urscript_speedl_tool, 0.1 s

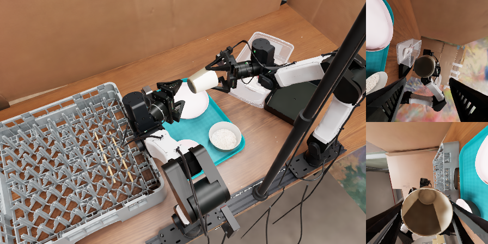R 90 709 631, -97 6 -23, 8 100 -6, 75. L -8 696 552, 63 10 77, -11 -97 22, 82. Camera 941, 0 84 54, 100 0 0

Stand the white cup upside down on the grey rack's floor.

speedl(in_tool([0.008, -0.002, -0.004, 0.03, -0.01, 0.02]), a=5) # right
rq_move(163) # right
speedl(in_tool([-0.006, -0.002, 0.004, -0.01, 0.03, -0.05]), a=5) # left
rq_move(32) # left
